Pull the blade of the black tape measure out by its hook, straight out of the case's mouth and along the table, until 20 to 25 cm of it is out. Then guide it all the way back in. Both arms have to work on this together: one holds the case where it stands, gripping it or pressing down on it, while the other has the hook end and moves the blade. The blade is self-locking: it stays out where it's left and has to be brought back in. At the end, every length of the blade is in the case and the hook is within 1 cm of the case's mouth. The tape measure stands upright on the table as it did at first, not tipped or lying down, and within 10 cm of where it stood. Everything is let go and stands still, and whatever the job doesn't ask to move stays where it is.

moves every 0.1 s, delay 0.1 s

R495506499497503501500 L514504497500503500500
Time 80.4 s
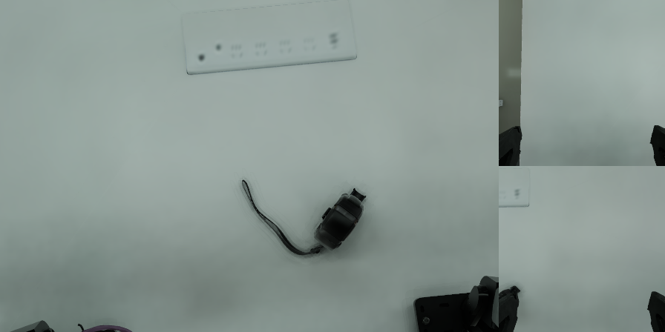C577 R592693318494589545600502510090 L407692299498589545600498508090

R491511498495506502500 L527507493500506500500
R487517497493507502500 L538510489501507500500
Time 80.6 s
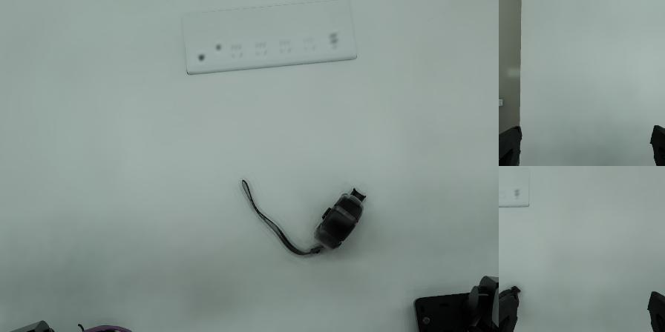C577 R590694318494589544600503509090 L410694299500590543600497505090

R487520497492509502500 L540507488503506500500
R488521497492510502500 L539506490504504500500
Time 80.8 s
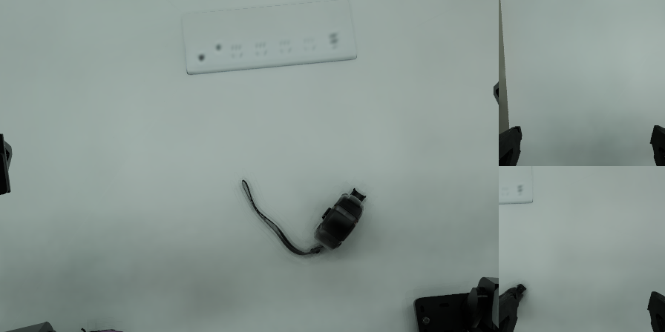C577 R587697317493591541600505506090 L418696296504590543600497498090

R488520497492511502500 L537506492504503500500
R489520497492511502500 L536508493503502500500
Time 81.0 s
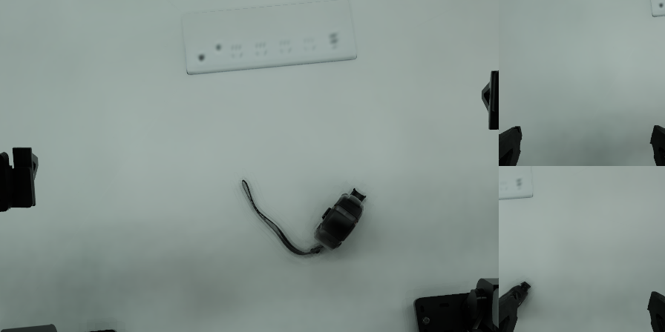C577 R585700316494593537600506503090 L426698294506590543600497492090

R489519497493511501500 L535508494503501500500
R489520497493511501500 L536508494503500500500
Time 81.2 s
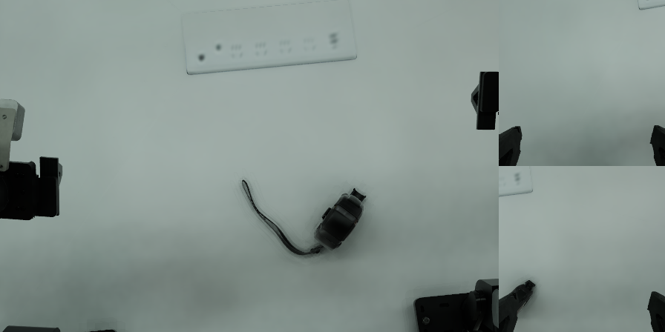C577 R583703316494594534600507498090 L433700292508590542599497488090

R489520497493511501500 L536508494504500500500
R489519497493511501500 L535508494504500500500
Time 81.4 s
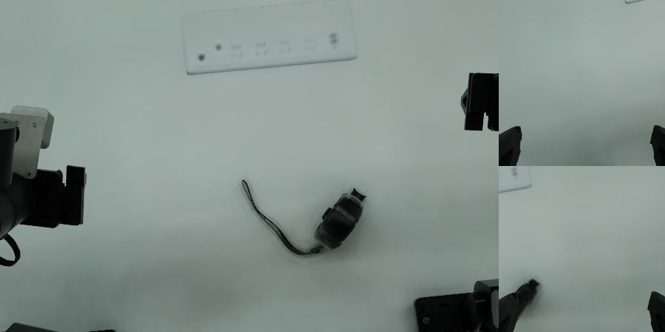C577 R580706315495595531600507494090 L440702291510590542599497483090

R489520497492511501500 L534508495504500500500
R488520496492510501500 L535508496504499499500
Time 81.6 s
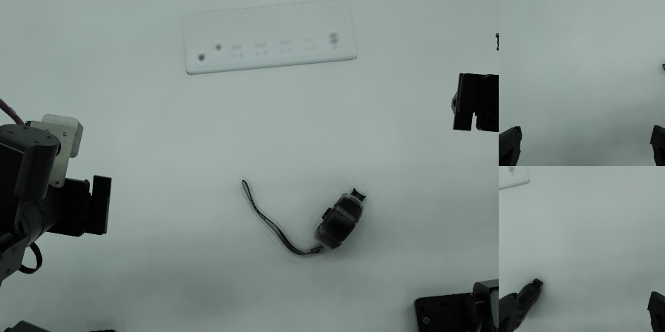C577 R578709314495596527599508490090 L447704289511590541598498479090

R489520496492510501500 L535509496504499499500
R489520495493510501500 L536511497504500499500
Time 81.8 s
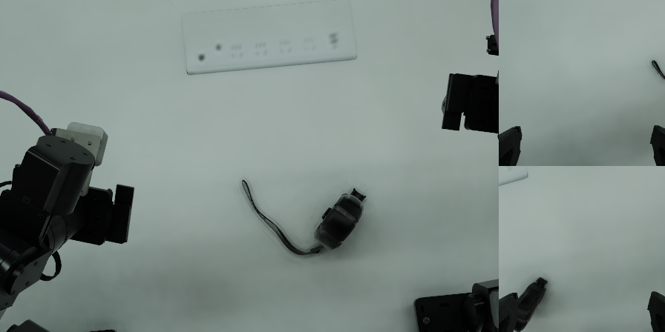C577 R576711314495597525599508487090 L452705287512590542597498477090

R489519495493510501500 L537512497503500500500
R488520495492510501500 L538511498503500499500
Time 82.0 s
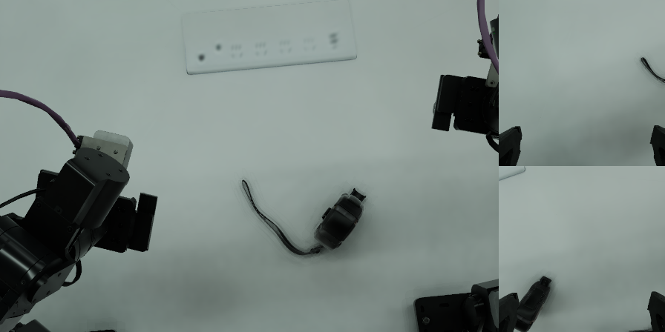C577 R573715313495598521598509482090 L460708285514590541596498472090

R488520495492510500500 L538511498504500499500
R488521494492510500500 L538512497504501499500
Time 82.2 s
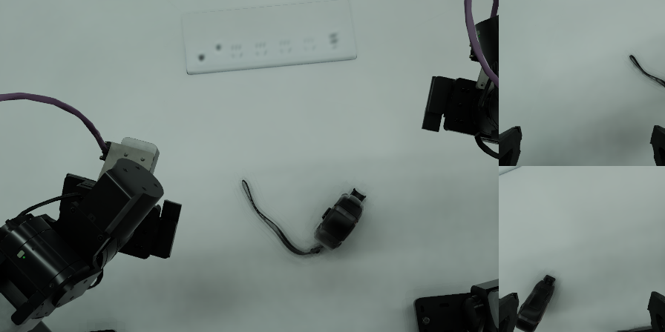C577 R572717313495598518597509479090 L465709284515590541595498470090

R488520493492510501500 L539512497504501499500
R489520493492510501500 L540512497504502499500
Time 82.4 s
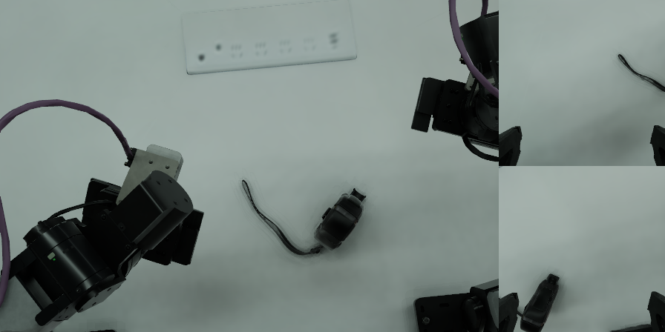C577 R569721312495599514596508474090 L473712282516590541594499466090

R488520493492510501500 L540512498504502499500
R487521492491509501500 L540511497504502498500
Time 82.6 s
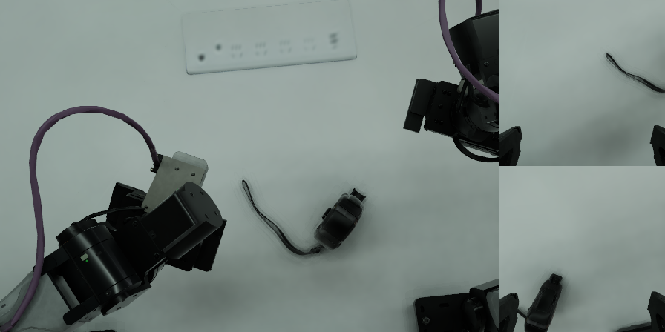C577 R568723312495599512595508471090 L478714281517590540593499463090

R486521491491509502500 L541511498504502498500
R486520491491510502500 L542509498504503497500
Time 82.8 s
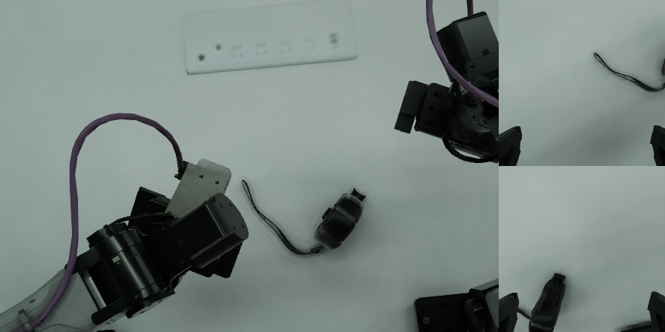C577 R565726311495599509594507467090 L484717280517590540592500460090

R486520491491509502500 L544508498504503497500
R486520490491509502500 L545506499504504496500
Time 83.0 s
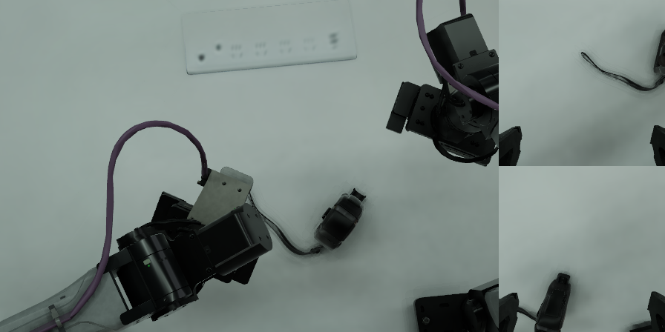C577 R563729311494600506593508463090 L490721278518591539590501457090

R486521490490509502500 L547506499504504496500
R486521489490509502500 L546507498504504496500
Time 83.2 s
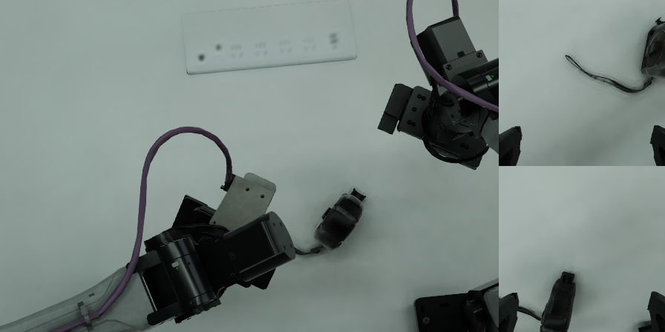C577 R561732310493600503591507459090 L497723277519590538589500454090

R486521489490509502500 L546509498504504496500
R487521487490509502500 L545510498504505496500
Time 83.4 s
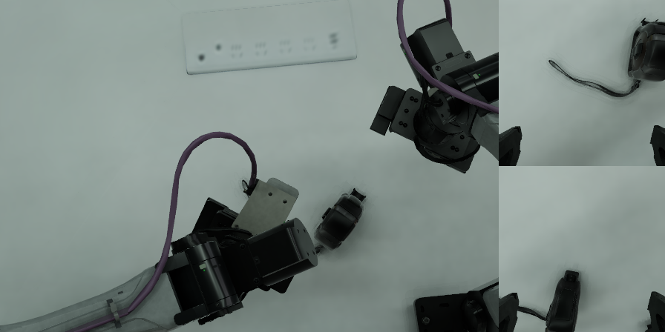C577 R558736309492600499589506455090 L505727275521590537587500450090

R487520487490509502500 L545511498504505496500
R488519487490509501500 L543512499504505496500
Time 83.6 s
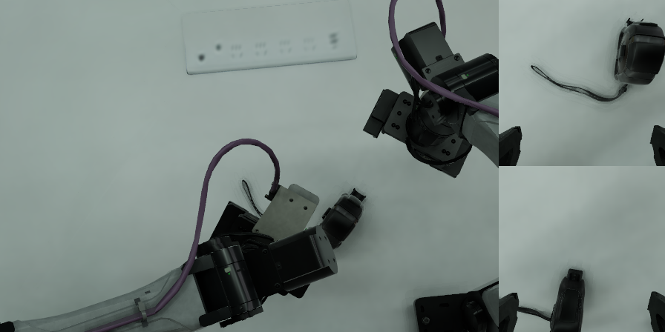C577 R557738308491600496587506452090 L510729275522590537586500448090

R489517488491508501500 L539512500504506497500
R491515488491508501500 L533510501504505497500
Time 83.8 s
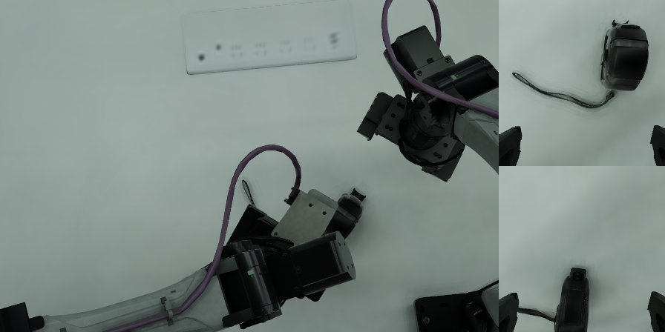C577 R555741307490599493585505448090 L516733274524590537584500446090

R493513488492507501500 L529507502504505497500
R496509489493505500500 L521501502503504497500
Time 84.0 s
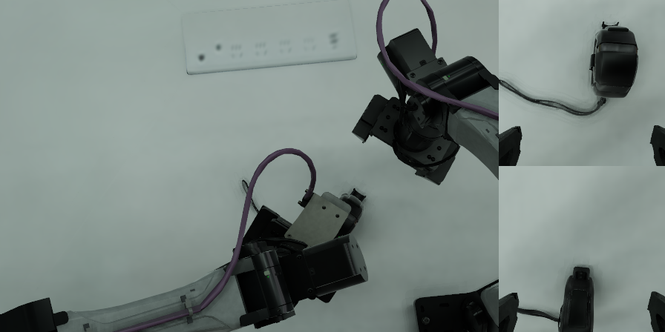C577 R553743306489599491583504444090 L521736274525590536583500444090

R497508489493504500500 L517501502503504498500
R498507489493504500500 L514502503503504498500
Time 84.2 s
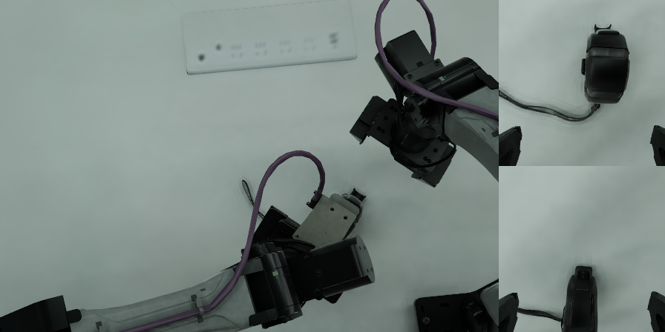C577 R552744306488599490582504443090 L522737274526589537582499443090

R498508489493504499500 L514505502502504498500
R499508488492503499500 L513506502502505499500
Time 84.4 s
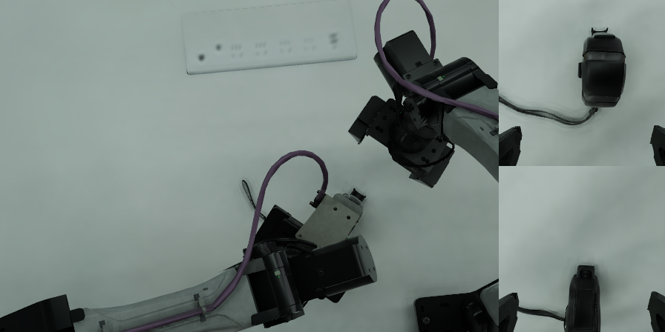C577 R552744306487599489581504442090 L523737274527589537581499442090

R499507488493503499500 L512507501502505499500
R499507488493503499500 L511508500501505499500
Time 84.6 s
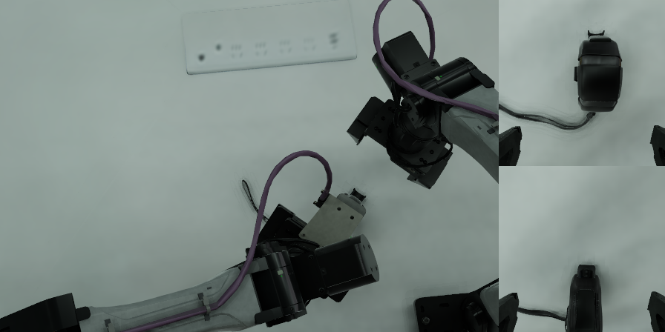C577 R551746305486598488580504440090 L525738275528588537580499440090

R499507488493503499500 L510509500501504500500
R499506488493502499500 L508509500501504500500
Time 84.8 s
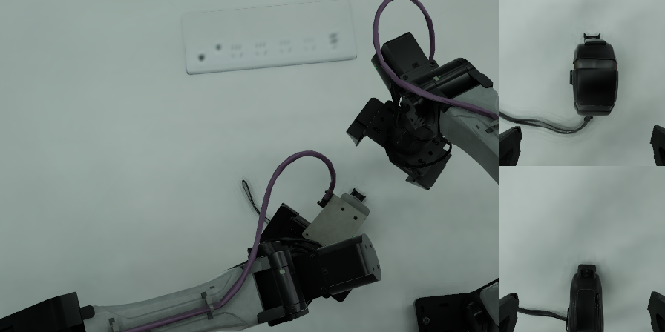C577 R551746305486598487579503439090 L526739275530588537579499439090

R500505489493501499500 L506507500501503501500
R501504489494501499500 L505504499
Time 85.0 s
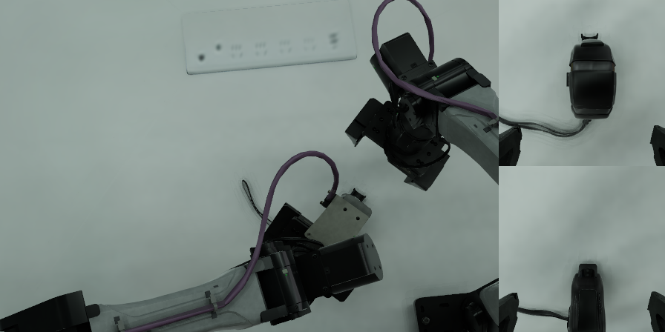C577 R550747305485598486579503438090 L527740275530588537579499438090

R502503489495501499500 L503504499
R502503490495501498500 L503503499
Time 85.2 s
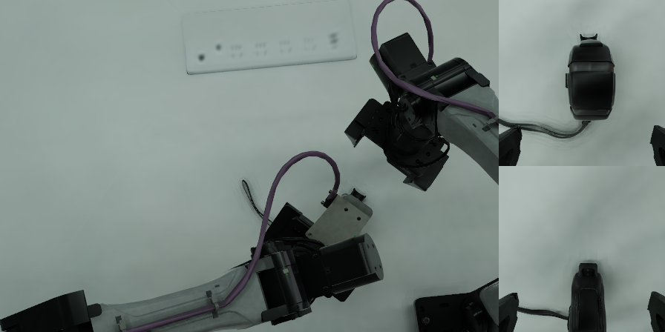C577 R550747304485598486579503438090 L527740275530588537579499438090

R502502490495500498500 L503503499
R502501491495500498500 L503503499
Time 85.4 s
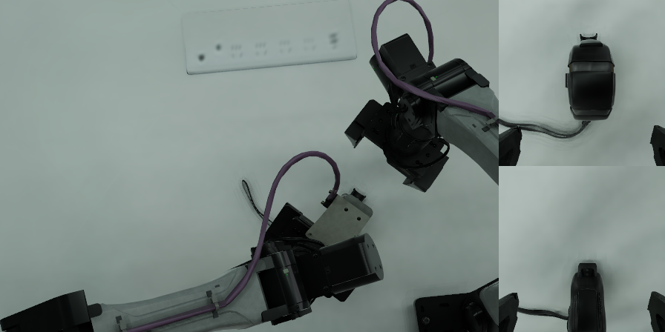C577 R550747304485598485578502438090 L527740275530588537579499438090

R502501492496500499500 L503503499
R502500495 L502501499
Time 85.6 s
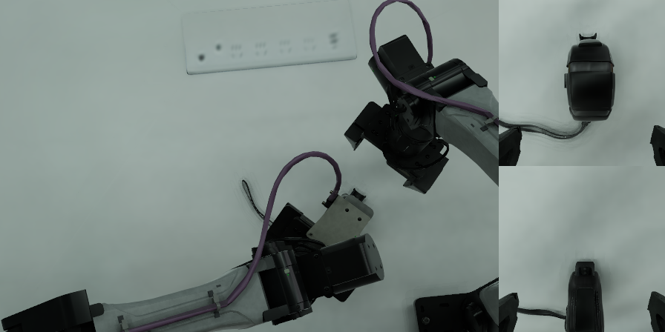C577 R550747303486598483578500438090 L527741275530588537578500437090

R501500497
R501500498
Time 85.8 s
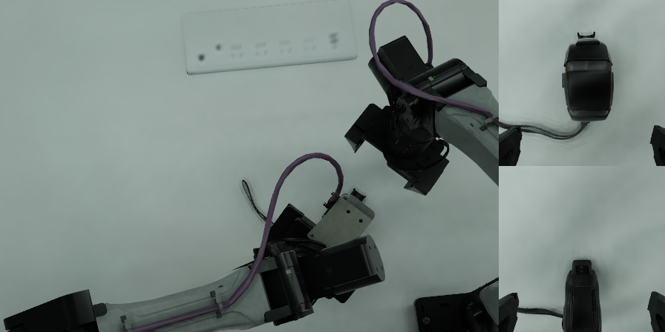C577 R551747302486597482578500438090 L528741274530588537578500437090

hold
hold
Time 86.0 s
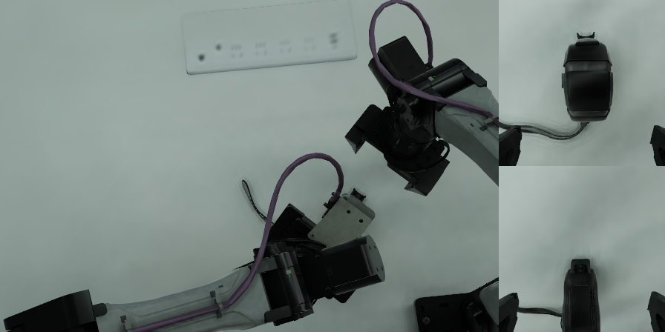C577 R551747302486597482578499438090 L528741275530588537578500437090

hold
hold
R499514501495500504460 L503510503
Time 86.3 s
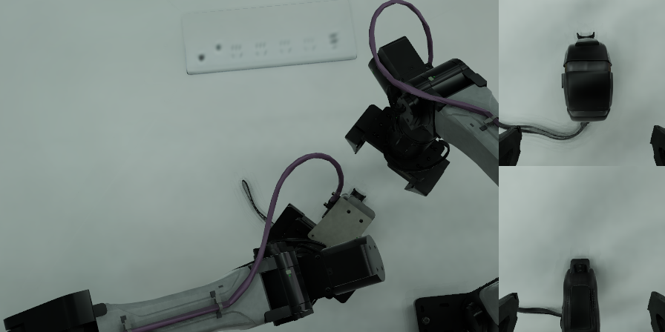C577 R551747302486597481578499438090 L528741275530588537578500437090

R498528502490499508460 L505521506
R496535501487499511475 L508534510500499500500
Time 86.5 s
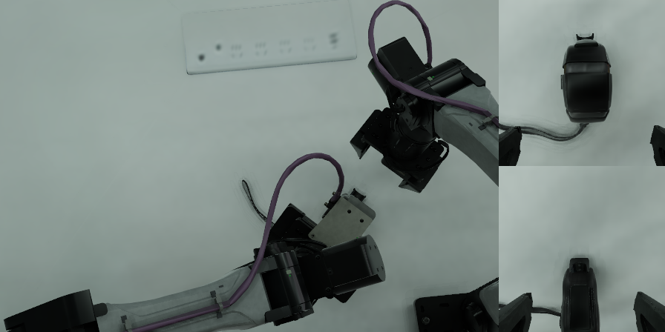C577 R550749301485597478578498438061 L529741275531588537577500437090

R494531502489499513494 L507540511
R491521503493498513500 L506538511
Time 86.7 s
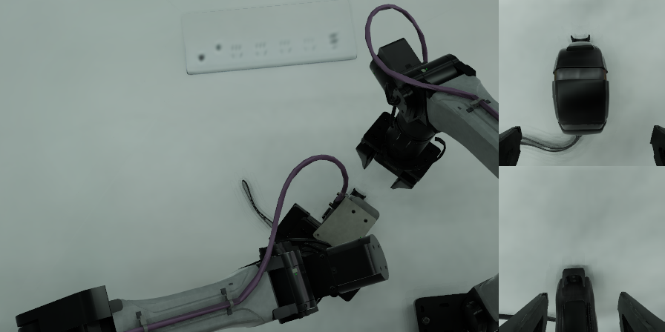C577 R551757300481592467578493437046 L531748275530588537577500436090

R491511504497498511500 L503525510
R491509502498498509500 L503518511500498498500
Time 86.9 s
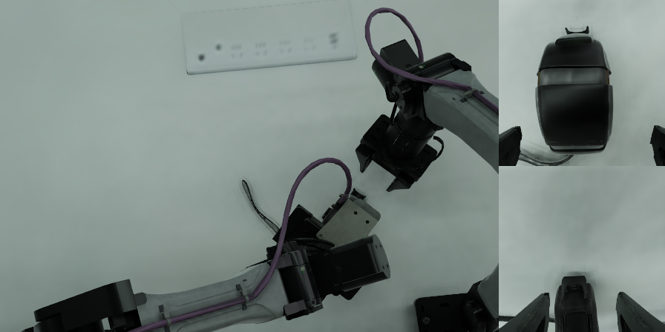C577 R550759299477590463578495438046 L532753276529588537577501436090

R491509500499499507500 L503516511
R492510498499499506500 L502518510
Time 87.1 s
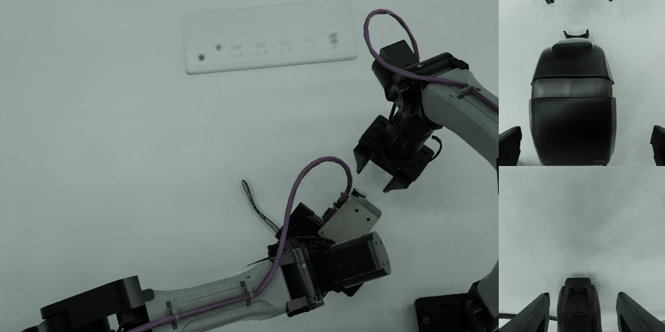C577 R549760299474589462579496438046 L533754277531587537577499437090

R493509498499499505500 L499519509499498501500
R493507500500499504500 L498515508
